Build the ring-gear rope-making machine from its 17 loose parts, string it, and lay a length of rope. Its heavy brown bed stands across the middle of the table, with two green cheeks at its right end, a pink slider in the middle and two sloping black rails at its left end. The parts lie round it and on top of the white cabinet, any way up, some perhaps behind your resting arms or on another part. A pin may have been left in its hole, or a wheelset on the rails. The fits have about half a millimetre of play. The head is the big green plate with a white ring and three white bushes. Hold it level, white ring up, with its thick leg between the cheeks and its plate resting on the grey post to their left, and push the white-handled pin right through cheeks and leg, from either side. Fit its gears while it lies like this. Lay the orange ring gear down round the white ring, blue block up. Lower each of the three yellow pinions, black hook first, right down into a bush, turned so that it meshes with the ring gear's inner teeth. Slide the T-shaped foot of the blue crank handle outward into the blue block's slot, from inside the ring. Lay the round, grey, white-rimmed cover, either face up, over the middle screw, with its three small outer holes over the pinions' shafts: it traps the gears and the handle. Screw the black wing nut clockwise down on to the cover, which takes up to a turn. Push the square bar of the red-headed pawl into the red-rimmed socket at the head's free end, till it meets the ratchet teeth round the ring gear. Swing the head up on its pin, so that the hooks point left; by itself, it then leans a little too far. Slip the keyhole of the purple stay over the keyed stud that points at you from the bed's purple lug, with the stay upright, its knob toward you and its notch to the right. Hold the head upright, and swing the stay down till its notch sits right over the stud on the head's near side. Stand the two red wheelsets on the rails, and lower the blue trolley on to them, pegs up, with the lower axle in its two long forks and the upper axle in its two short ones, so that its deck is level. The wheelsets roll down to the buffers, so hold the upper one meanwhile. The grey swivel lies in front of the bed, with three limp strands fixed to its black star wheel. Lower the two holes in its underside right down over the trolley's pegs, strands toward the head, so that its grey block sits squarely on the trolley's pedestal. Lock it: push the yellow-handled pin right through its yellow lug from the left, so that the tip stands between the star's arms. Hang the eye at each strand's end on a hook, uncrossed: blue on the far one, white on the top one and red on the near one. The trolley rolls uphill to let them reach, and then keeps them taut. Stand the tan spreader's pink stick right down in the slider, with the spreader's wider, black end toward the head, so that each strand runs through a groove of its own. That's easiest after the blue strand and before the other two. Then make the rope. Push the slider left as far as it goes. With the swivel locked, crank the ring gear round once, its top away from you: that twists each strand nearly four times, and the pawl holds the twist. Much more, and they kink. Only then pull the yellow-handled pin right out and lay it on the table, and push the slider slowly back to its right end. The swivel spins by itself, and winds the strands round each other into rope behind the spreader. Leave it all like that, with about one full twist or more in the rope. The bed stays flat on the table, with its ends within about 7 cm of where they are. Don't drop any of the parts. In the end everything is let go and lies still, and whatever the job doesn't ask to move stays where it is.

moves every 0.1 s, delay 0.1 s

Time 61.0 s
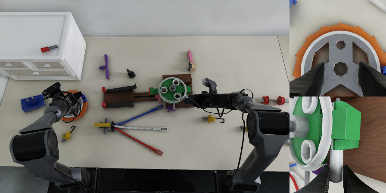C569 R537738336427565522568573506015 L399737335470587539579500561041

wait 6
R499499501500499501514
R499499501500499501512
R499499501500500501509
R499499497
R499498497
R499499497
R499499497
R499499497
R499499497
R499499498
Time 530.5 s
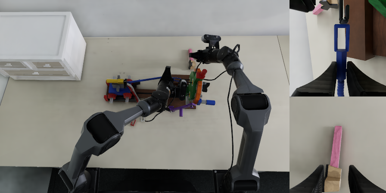C569 R553734393469581550595531509029 L517727361522565573492576435011

L492494494
L492494495
L493495498
L492497501
L490498502501497502490
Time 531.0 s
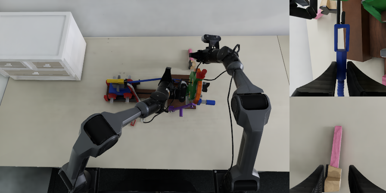C569 R553734393469581550595531509029 L518725359526564572491576435011

L489498503501497502490
L489499503501497502490
L490499503500497502490
L491500503500497502490
L491500503500497502490
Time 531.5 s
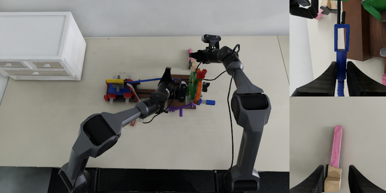C569 R553734393469581550595531509029 L518725358526564572491576436011

L492500503500497501490
L495501502
L497501502
L497501502
L497501501
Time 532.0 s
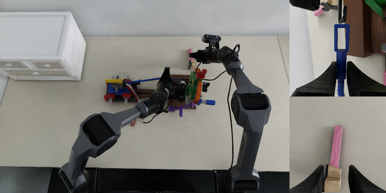C569 R553734393469581550595531509029 L517725359524564573491576436011

L498501501
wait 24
L504501499499504499490
L508502497498507498490
L511501496498507498490
L513499496499505499490
L512497496500503499490
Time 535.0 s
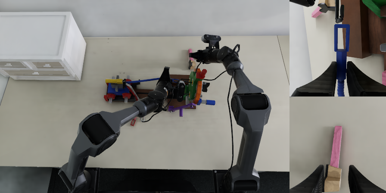C569 R553734393469581550595531509029 L516726359526566571490575434011

L514496496500503499490
L517496496501503499490
L518496495501503499490
L520496494501504499490
L521496494501504499490
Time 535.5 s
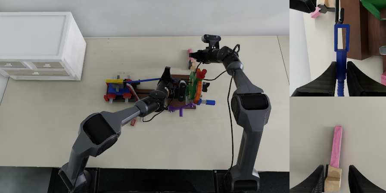C569 R553734393469581550595531509029 L517726359525566571491574434011

L520496494501504499490
L519496493501505498490
L518496493501505498490
L517496494501505498490
L517495494501505498490
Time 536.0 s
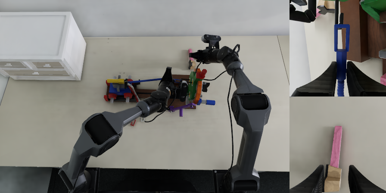C569 R553734393469581550595531509029 L518726359524566571491574433011

L517495494501505498490
L515496495501505499490
L511498496501503499490
L506499498
hold
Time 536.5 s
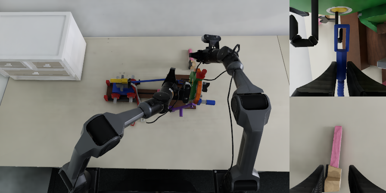C569 R553734393469581550595531509029 L523725357528566570489575435011

L499499502
L499499502
L499499502
L498500501
L498500501
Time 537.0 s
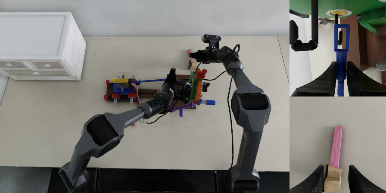C569 R553734393469581550595531509029 L523725357528565570489575435011

L498500501
L498501501
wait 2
L499502503499499502490
L500504505499499503490
L500503504499499503490
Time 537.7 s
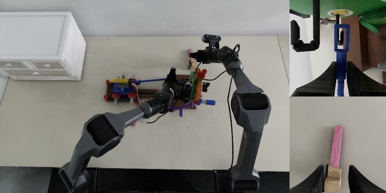C569 R553734393469581550595531509029 L523725358528565570489575435011

L499502501
hold
hold
hold
L500501501501498501490
L500502503501498502490
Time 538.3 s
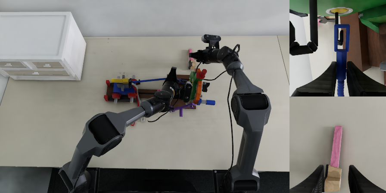C569 R553734393469581550595531509029 L523726358526566570487574434011

L501503504501497501490
L501503504
L501502504
L502501504
L502500503
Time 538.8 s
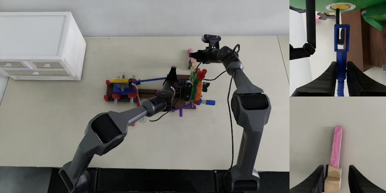C569 R553734393469581550595531509029 L523727360523566571489575434011

L502499502
hold
hold
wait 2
L502502501501502499490
L502503502501504497490
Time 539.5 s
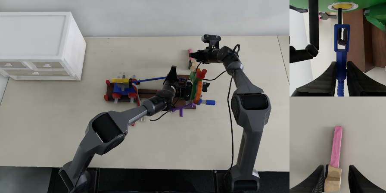C569 R553734393469581550595531509029 L523727361523566572489575435011

L499503502501504496490
L497503500500503497490
L495502499
L493499500
L493499500
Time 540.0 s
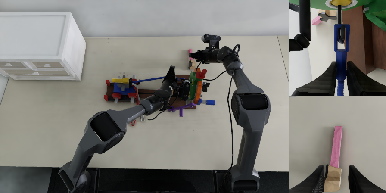C569 R553734393469581550595531509029 L522728362528565571489576436011

L493499501
L494498501
L494498501
L494498501
L494498501
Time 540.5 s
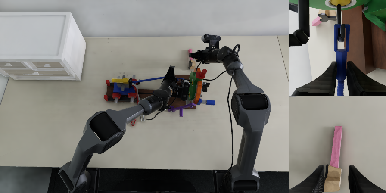C569 R553734393469581550595531509029 L522728362529564571489576436011

L494499501
L496500501
hold
hold
hold
